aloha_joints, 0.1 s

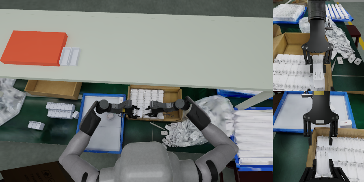R joints 21 50 -37 -106 20 25 56, 359 -55 153, 7 76 -65, 100 -9 0, 28. L joints -26 40 42 -96 -16 17 -66, 360 12 150, -7 -82 -57, -100 8 0, 47. Camera 79 30 1228, 38 -2 -93, -9 -100 -1
[-0.455, 0.697, 0.729, -1.678, -0.275, 0.297, -1.145, 0.67, 0.359, 0.875, -0.654, -1.855, 0.346, 0.444, 0.970, 0.40]

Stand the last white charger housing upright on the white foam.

[-0.477, 0.704, 0.758, -1.677, -0.284, 0.298, -1.134, 0.68, 0.366, 0.865, -0.661, -1.854, 0.343, 0.449, 0.973, 0.00]
